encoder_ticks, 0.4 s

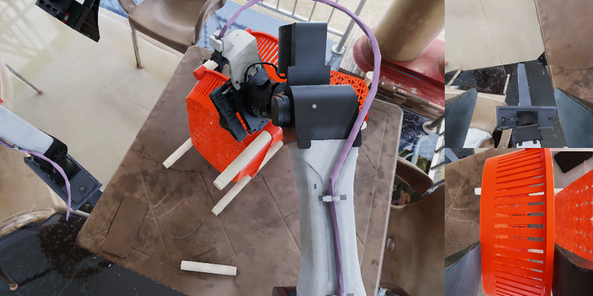R joints 41 117 138 -70 -34 -33, 303 5 317, 4 78 -63, 100 -5 0, 63. L joints 12 85 110 -88 6 9, 270 411 315, 46 -1 -89, 3 -100 2, 87. Camera 60 -165 776, 33 27 -90, 63 -78 0
2517,3379,3615,1252,1664,1673,63,2181,3017,3298,1046,2112,2146,87

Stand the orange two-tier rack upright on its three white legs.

2526,3239,3535,1254,1668,1677,40,2181,3017,3298,1046,2112,2146,87
